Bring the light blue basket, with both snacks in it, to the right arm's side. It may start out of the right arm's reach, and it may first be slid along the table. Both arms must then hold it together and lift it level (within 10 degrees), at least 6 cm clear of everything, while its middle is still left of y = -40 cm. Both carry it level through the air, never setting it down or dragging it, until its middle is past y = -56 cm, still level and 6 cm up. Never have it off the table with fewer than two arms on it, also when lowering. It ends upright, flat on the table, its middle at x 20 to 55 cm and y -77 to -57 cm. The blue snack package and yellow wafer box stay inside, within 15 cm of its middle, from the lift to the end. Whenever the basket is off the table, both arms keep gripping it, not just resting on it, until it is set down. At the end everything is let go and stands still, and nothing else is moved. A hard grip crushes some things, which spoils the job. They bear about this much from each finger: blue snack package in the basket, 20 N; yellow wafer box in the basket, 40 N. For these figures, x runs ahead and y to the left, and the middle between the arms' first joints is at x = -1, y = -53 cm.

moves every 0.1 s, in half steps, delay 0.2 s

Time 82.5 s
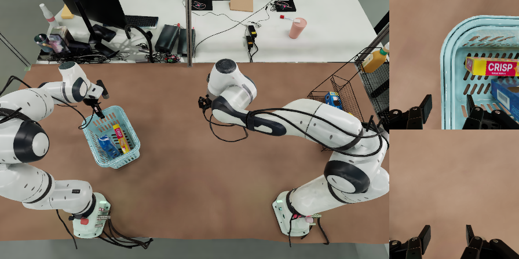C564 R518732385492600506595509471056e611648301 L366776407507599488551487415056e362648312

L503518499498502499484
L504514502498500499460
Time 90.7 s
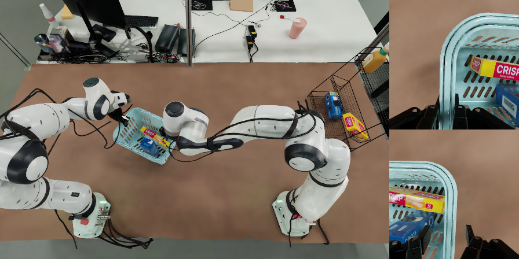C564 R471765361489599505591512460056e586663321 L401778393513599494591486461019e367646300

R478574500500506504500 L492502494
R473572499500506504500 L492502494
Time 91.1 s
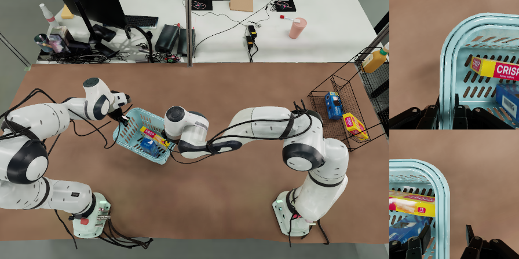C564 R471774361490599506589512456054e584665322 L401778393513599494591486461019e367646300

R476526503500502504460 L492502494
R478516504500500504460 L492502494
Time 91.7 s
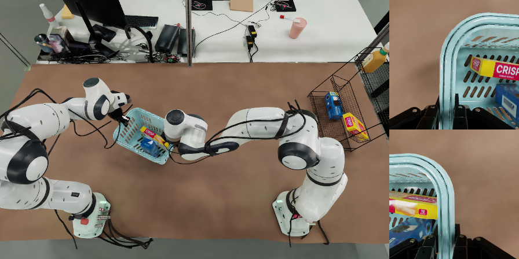C564 R469777362487599507588515455019e583667323 L401778393513599494591486461019e367646300

R496516495498500499481 L488504496
R496516495498500499481 L488504496
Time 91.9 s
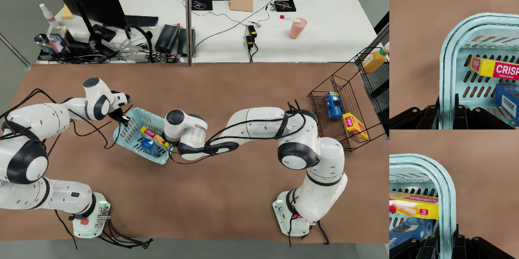C564 R469777362487599507588515455019e583667323 L401778393513599494591486460019e367646300

R496514495 L488504496
R495514497 L488504496
R495512497 L487504495
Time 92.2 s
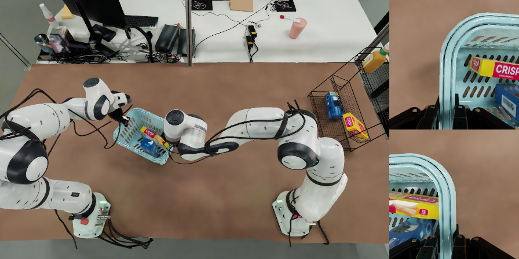C564 R469777361487599507588514455019e583667323 L401778393513599494591486460019e367646300

R495512497 L487504495
R495500497 L487492495
R495490497 L487480495
R495462497 L487452495
R495434497 L487426495
R496406498 L488396496
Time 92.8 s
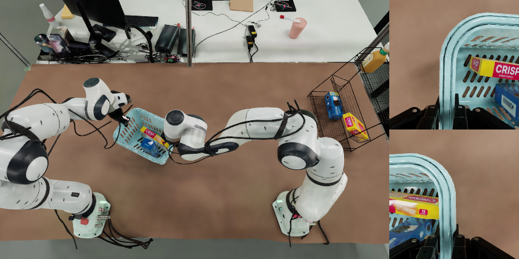C564 R469777361488599507588514455019e582667323 L401778392513599494591486460019e367646300

R498382499 L492372498
R514372499 L509360500
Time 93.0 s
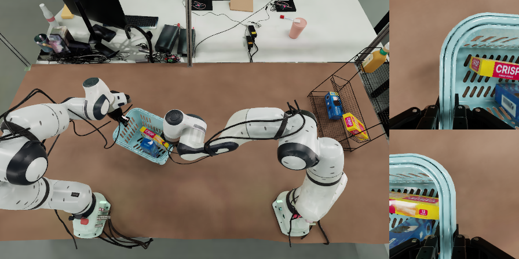C564 R468774361489599507588513455019e583666323 L401776392513599494591485460019e367646298

R530370500 L523358499
R556392500 L548378498
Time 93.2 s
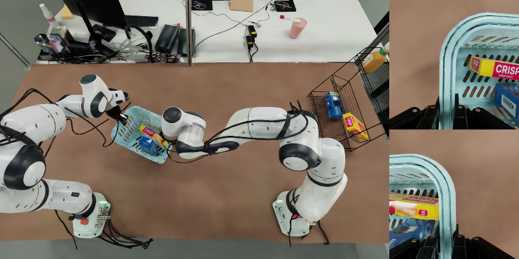C564 R468766361489599508588513455019e585664321 L401767392514599494590485460019e366646293

R579412501 L571400499
R597438501 L590426497
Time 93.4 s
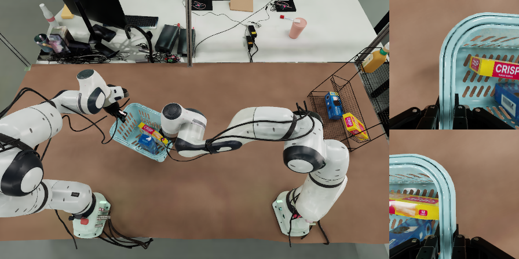C564 R470760361489599508588513454019e587662319 L402762393514599494590485459019e366645291

R609456499 L601446497
R614466499 L608458496
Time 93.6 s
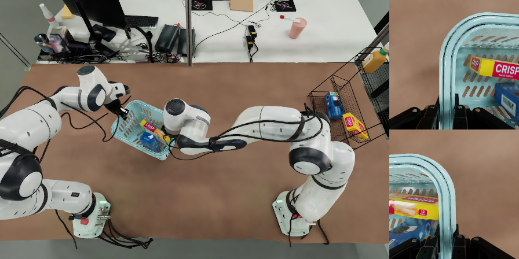C564 R475757362490599507588512454019e591659316 L408758393514599495590486459019e367645290

R614472499502498505490 L609464499
R613474501503498508490 L609466503
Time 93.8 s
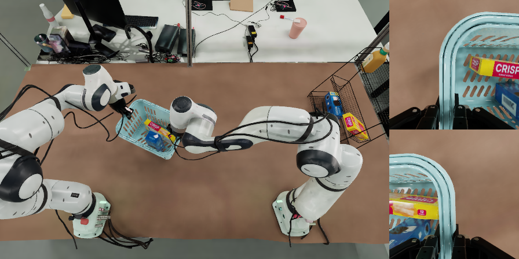C564 R485756362491599505588510454019e596655312 L417756392513599495590486459019e368646291

R614474503503498508490 L610468506
R613474505504498509490 L611468509
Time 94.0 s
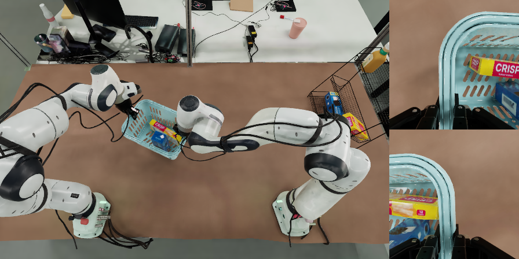C564 R492756361492600505588510454019e600652309 L424756392513599494590486459019e369646294

R612474507504498509490 L612466511
R612474507506498510490 L610466515
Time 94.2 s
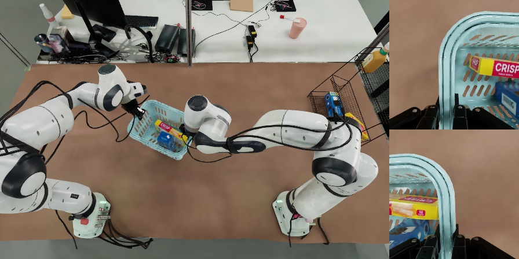C564 R500755361492600504589509454019e605650304 L431757391514599493590485459019e370646297

R609476508506498510490 L609466517
R609476508506498510490 L608466518503496504490
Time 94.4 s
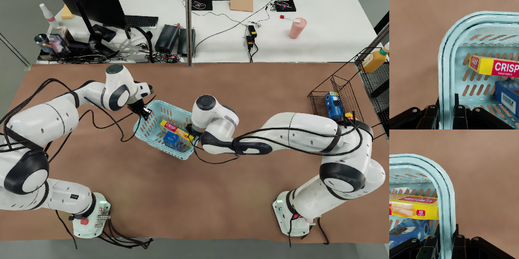C564 R507755361492600504589509455019e609649300 L439757391514599493590484459019e372647300

R608476510506500510490 L608466518504496505490
R608476510506500510490 L609466521504496505490
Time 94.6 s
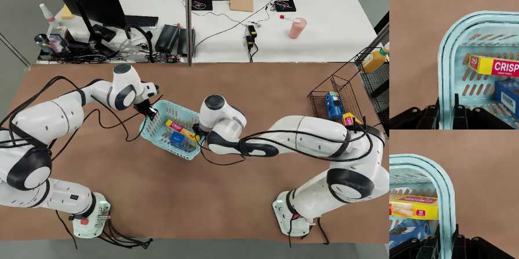C564 R515755361492600503589509455019e613648295 L446756391514599492590484459019e373647304

R608476510506500510490 L609466521504496505490
R608476510506500510490 L609468521504496505490
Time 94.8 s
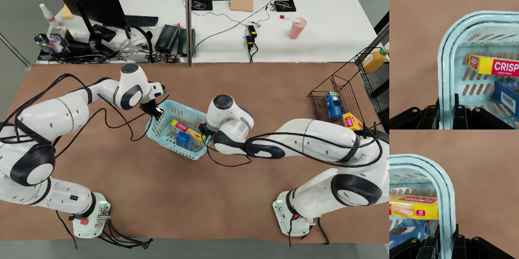C564 R520755362492600503589509455019e616647292 L452756391514599492590484459019e375648306

R606478509506500510490 L609468521504496505490
R606478509506500510490 L607468520504496505490
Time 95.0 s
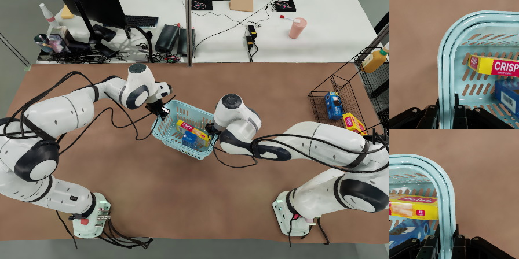C564 R528755362492600503589509455019e619647288 L459756391514599492590484459019e376649310

R605478508506500510490 L606468522504496505490
R601488506506500510490 L602478520503496504490
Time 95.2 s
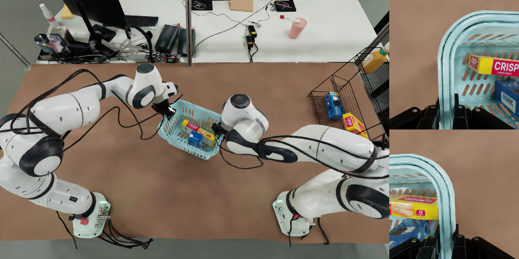C564 R535755362492600503589509455019e623647284 L467756392514599493590484459019e379651314

R598498507506500510490 L601490519503496504490
R581522504506500510490 L583512519502496505490
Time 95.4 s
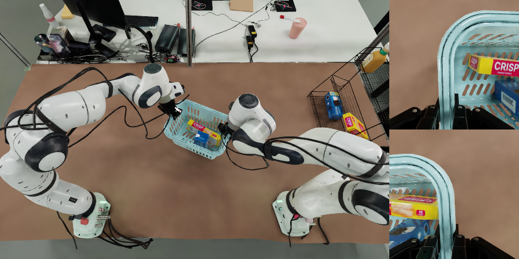C564 R543756363492600503589509455019e626647280 L474757392514599493590484459019e381653318

R566542508509500509490 L567532519503496506490
R540562510509500509490 L542550522504496505490
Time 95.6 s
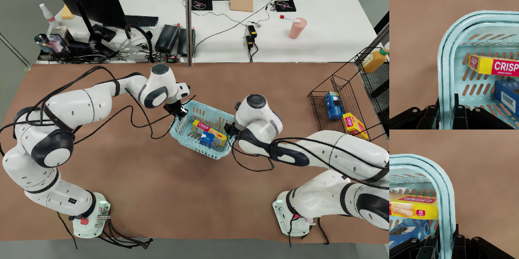C564 R550758362492600502589508455019e629648277 L481759392515599492590484459019e384656322

R523566512509498509490 L525556522504494505490
R510546515509498509490 L510538523504494505490
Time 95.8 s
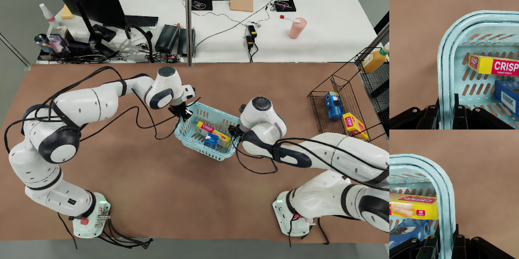C564 R554765361491600503588509454019e629648277 L486766391514599491589483459019e387659327

R502538517507498508490 L502528526506494506490
R498530517507498508490 L497516528509494505490
